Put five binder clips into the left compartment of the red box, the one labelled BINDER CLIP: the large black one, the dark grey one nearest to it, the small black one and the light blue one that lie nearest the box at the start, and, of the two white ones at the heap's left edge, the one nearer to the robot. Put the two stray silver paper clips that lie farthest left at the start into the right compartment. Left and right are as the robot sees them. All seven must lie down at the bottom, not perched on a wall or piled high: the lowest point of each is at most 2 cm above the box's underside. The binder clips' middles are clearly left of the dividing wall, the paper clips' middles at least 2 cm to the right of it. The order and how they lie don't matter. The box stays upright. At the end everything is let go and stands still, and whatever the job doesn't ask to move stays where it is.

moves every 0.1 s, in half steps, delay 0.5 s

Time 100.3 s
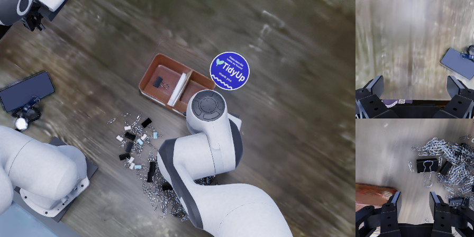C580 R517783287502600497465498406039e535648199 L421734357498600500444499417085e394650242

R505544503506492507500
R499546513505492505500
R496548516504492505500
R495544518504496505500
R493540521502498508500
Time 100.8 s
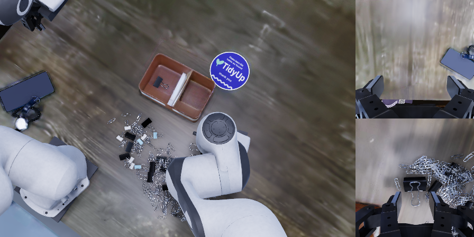C580 R523789278503600498469499405039e534648195 L421734357498600500444499417085e394650242

R493536521504498505500
R493532521504498505500
R493530521504500505500
R491530519504500505500
R489524522504500505500
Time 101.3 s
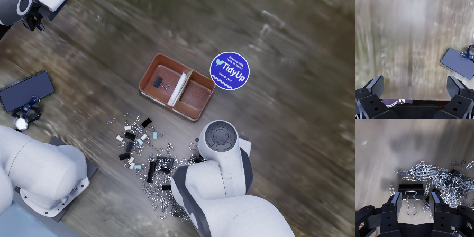C580 R524795275503600498472499404039e536648199 L421734357498600500444499417085e394650242

R489520522504498505500
R487514522504498505500
R487510522504498505500
R488508524504498505500
R488508524504498505500
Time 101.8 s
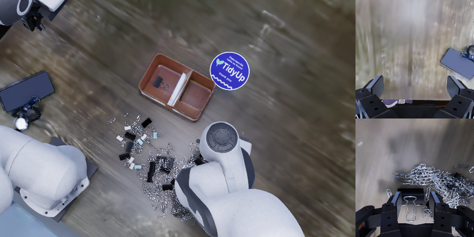C580 R525799275502600498472499404039e539650203 L421734357498600500444499417085e394650242

R489508522
R490508517
R495506512
R498504507
hold
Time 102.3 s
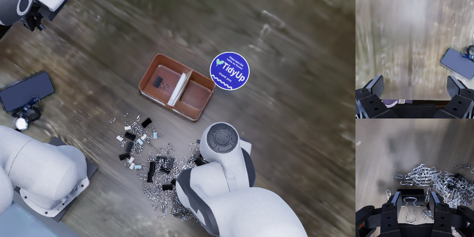C580 R525801275502600499472499404039e539650205 L421734357498600500444499417085e394650242

hold
R501496498
R501496498
R501496498
R501496498
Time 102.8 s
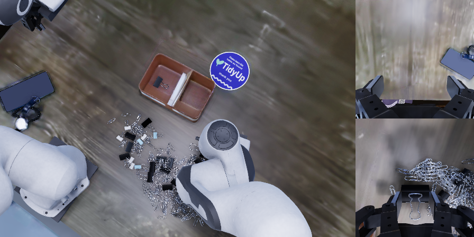C580 R523802278500600499473499404039e541651207 L421734357498600500444499417085e394650242

R501496498
R501496498
R501496498
R501496498
R501496498
R501496498
R501498498
R501498496
R503500495
R502500493
R500500494
R501500496
hold
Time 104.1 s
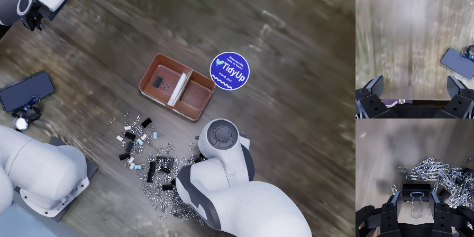C580 R523802278500600500473500404039e541651207 L421734357498600500444499417085e394650242

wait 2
R500502500500502500523
R500506500500502500523
R500512500500502500519
R501516502500502500509
R501522502
R499528504
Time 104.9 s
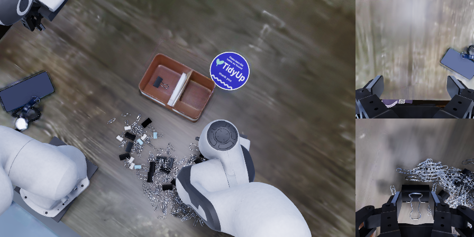C580 R523802278500600500473500404041e541651207 L421734357498600500444499417085e394650242

R495528505
R491532506
R490534509
R491532511
R489526511
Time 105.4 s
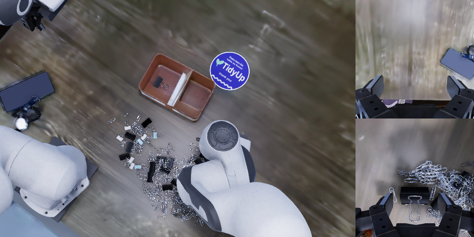C580 R524802277501600499474499403062e541651207 L421734357498600500444499417085e394650242

R489520513503504503500
R490516515
R490514515
R492514515
R491514513
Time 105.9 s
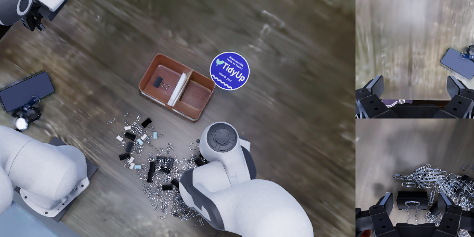C580 R525805276501600499474499403062e541652209 L421734357498600500444499417085e394650242

R495510512
R496506509
R500502506
hold
hold
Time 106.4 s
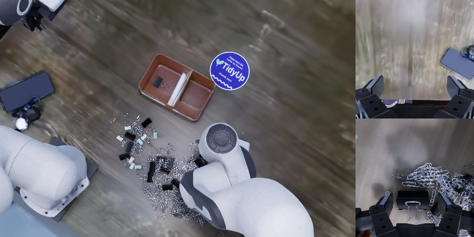C580 R524806277501600500473500404062e542653211 L421734357498600500444499417085e394650242

hold
R501496498
R501496498
R501496498
R501496498
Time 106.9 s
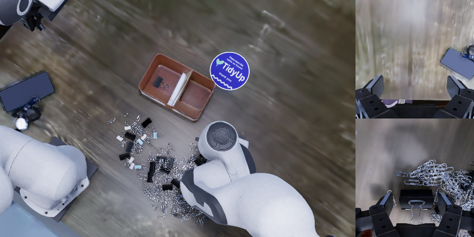C580 R523808278500600500472500404062e543654213 L421734357498600500444499417085e394650242

R501496498
R501496498
R501496498
R501498498
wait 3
R501498496
R501500496
R501500496500500500460
R499500496500500500460
R499500498500500500460
R499500498500500500460
R499500498500500500460
R500500500500500500460
R499500502500500500460
hold
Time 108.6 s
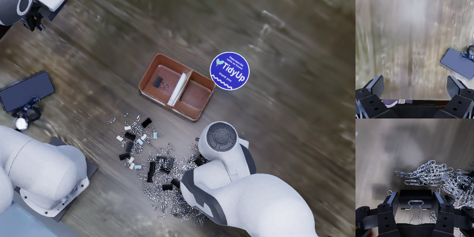C580 R524807278500600500473500404046e543654213 L421734357498600500444499417085e394650242

R499486502
R501474502
R500440500500502500490
R501410498498504501490
R499378504498506501490
R497358511498508499490
R481364536499508498490
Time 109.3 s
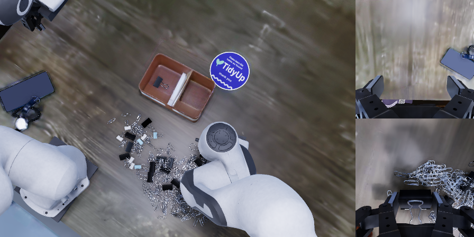C580 R523807278500600500473500404045e542654211 L421734357498600500444499417085e394650242

R461376562500508500490
R447412581499508502490
R439448587495510505490
R437474588493510506490
R437496590491510506490
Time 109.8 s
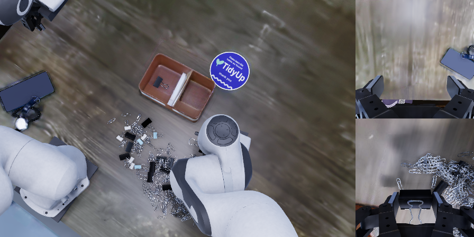C580 R522791280500600500468500405045e536649199 L421734357498600500444499417085e394650242

R437508594491510506490
R435514597491510506490
R434516601491510506490
R435514603491510506490
R437514604491510506490
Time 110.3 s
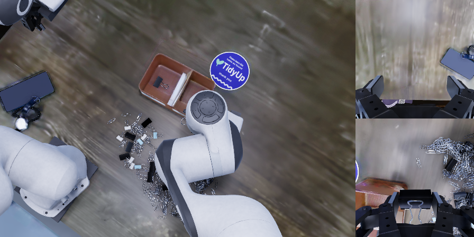C580 R515774293503600504464505407045e533648194 L421734357498600500444499417085e394650242

R441524603493510506490
R445536602493510504490
R446544600493510504490
R457568584492510502490
R465586570492510502490
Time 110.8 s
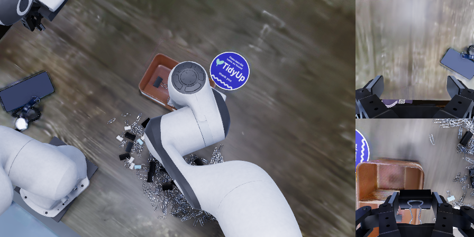C580 R505774308502600503459504409045e537652209 L421734357498600500444499417085e394650242

R474596557492510502490
R483578544494508502490
R487570537497506503490
R492560531
R493554527
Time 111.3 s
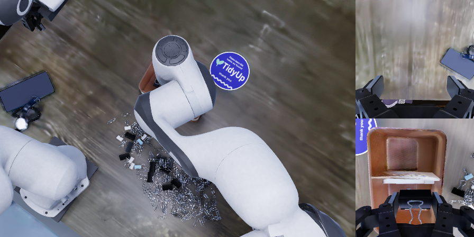C580 R496778322501600503455503411045e538660223 L421734357498600500444499417085e394650242

R494550522
R494544522
R495540520
R496536522
R496534522
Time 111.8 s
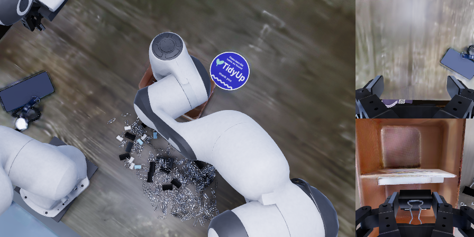C580 R494791325501600500452500412045e538668233 L421734357498600500444499417085e394650242

R496534522
R495534520
R495528520
R495522520
R495518520
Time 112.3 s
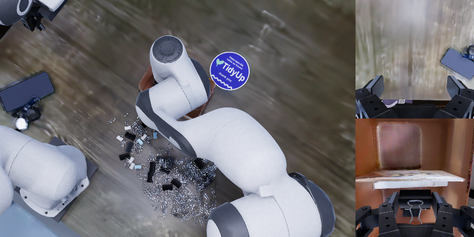C580 R494796325501600499452500412045e538671235 L421734357498600500444499417085e394650242

R496514522
R497514519
R497514518
R497512513
R498508507
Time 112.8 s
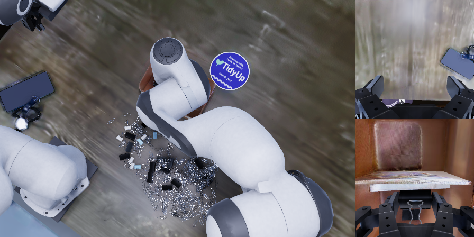C580 R493799325501600499452500412045e538672237 L421734357498600500444499417085e394650242

hold
hold
R501494498
R501494498
R501496498
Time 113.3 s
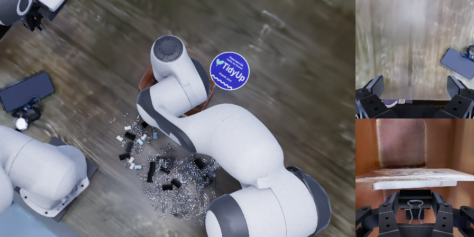C580 R493801328500600500451500413045e538674238 L421734357498600500444499417085e394650242

R503496495
R503496495
R503496495
R503496495
R503496495
R503496495
R503496495
R503498495
R502500493
R502500493
R502500493
hold
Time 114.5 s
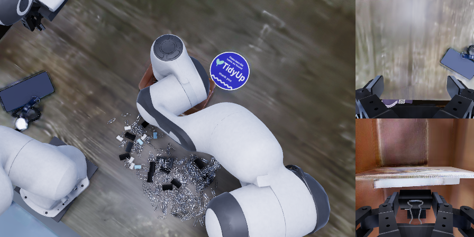C580 R493801329500600500451500413045e537675239 L421734357498600500444499417085e394650242

hold
hold
R501492502500500500514
R501486502500500500508
R501466502500500500508
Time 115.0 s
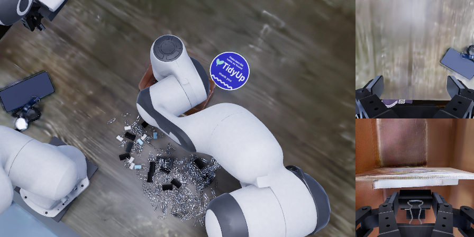C580 R493801328500600500451500413045e537675239 L421734357498600500444499417085e394650242

R500448500
R495422489498504501500
R488402480496508501500
R465396447497514503500
R447400421497522503500
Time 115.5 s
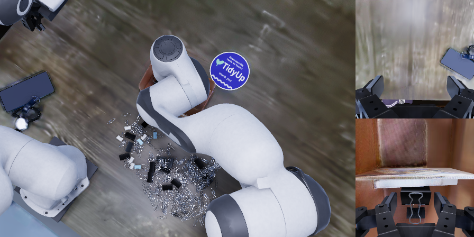C580 R493799328500600501452501413052e537673238 L421734357498600500444499417085e394650242

R438432401497522503500
R437462393496522501500
R440486396496520501500
R443512404496522501500
R443530414499522502500
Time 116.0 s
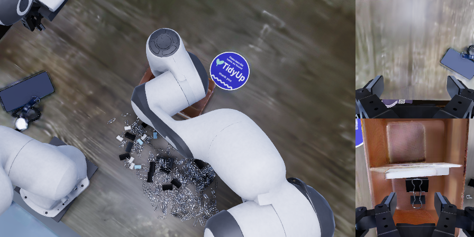C580 R492786328502600503448503415052e536667232 L421734357498600500444499417085e394650242

R444540424499520504500
R453560440500520506500
R464574458501520504500
R474580474503518503500
R482568488502514501500
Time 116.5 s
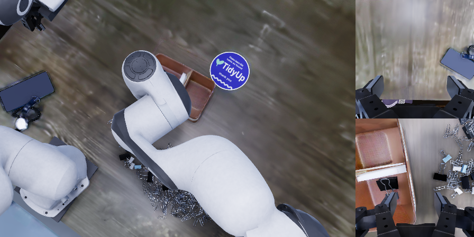C580 R481779311504600502437504422052e532659221 L421734357498600500444499417085e394650242

R484566500501508504500
R486562508501506504500
R487558512
R486554510
R484548511
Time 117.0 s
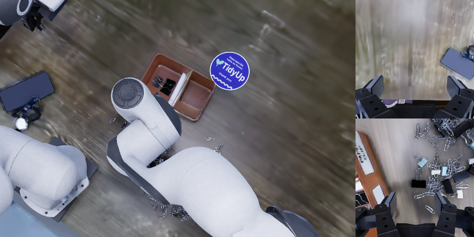C580 R475789300504600502428504430052e529659220 L421734357498600500444499417085e394650242

R482540511
R482536511
R483534513501502502500
R483534513
R483534513
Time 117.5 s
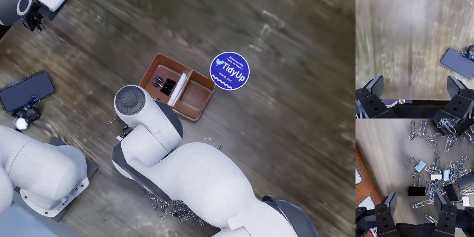C580 R476798299504600502426504433052e528662224 L421734357498600500444499417085e394650242

R483528515
R483522515
R484518517
R484516517
R482516517
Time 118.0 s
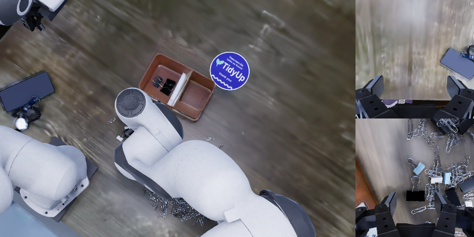C580 R476802298504600502425504434052e527663226 L421734357498600500444499417085e394650242

R482516517
R484514517
R489512513
R494506510
R497502505
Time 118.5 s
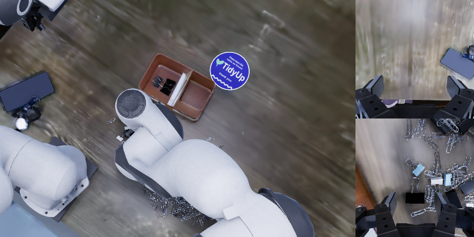C580 R476803298504600502425504434052e527664227 L421734357498600500444499417085e394650242

hold
R501496498
R501496498
R503496497
R503496497
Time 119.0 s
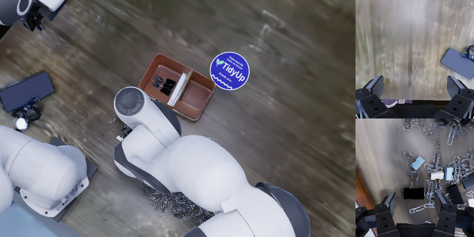C580 R473806300503600502425503434052e526666229 L421734357498600500444499417085e394650242

R503496497
R503496497
R503496497
R503496497
R503496497
R503496497
R503496497
R503496495
R503498495
R503500495
R503500495
R501500496
hold
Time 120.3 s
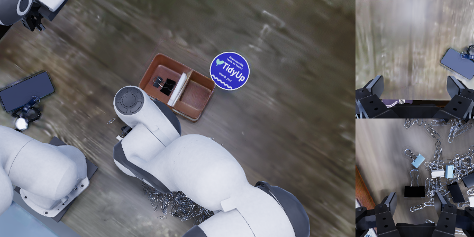C580 R473805301502600502425503434052e526667230 L421734357498600500444499417085e394650242

hold
hold
hold
R500506500500500500491
R502512501500498500491
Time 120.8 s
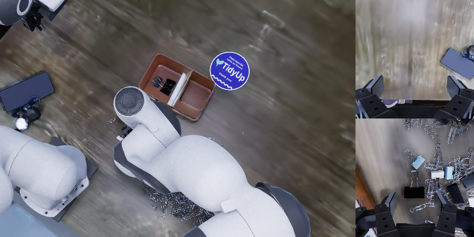C580 R473805300503600502425504434052e526666229 L421734357498600500444499417085e394650242

R502512501500498500494
R501518502
R499522504
R497522505
R495520505
R493518506
R491516506
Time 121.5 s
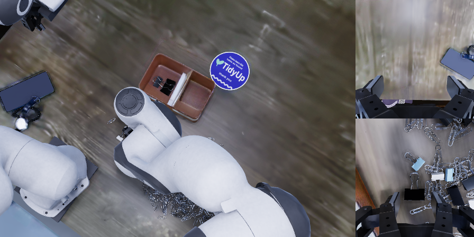C580 R474806300503600502425504434043e526666229 L421734357498600500444499417085e394650242

R491516506
R492516508
R491514506
R493512506
R494506508
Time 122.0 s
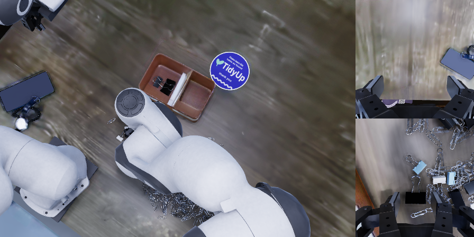C580 R475806299504600502426504433043e526666230 L421734357498600500444499417085e394650242

R496500507
R496498509
R498496507
R499498504
hold
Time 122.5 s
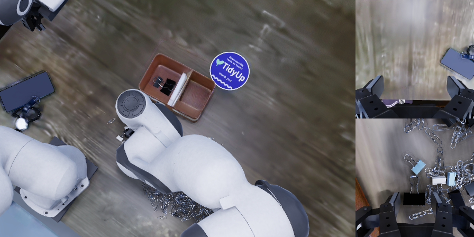C580 R474808299503600502426503433043e526667230 L421734357498600500444499417085e394650242

hold
hold
hold
hold
R501498498498500499460
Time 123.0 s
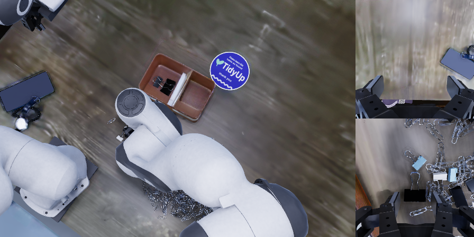C580 R474808301502600503426504433043e526668231 L421734357498600500444499417085e394650242

R501498498498500499460
R501498498499500498461
R499498498500500500470
R499500498500500500471
R501500498500500500471
hold
R501486498
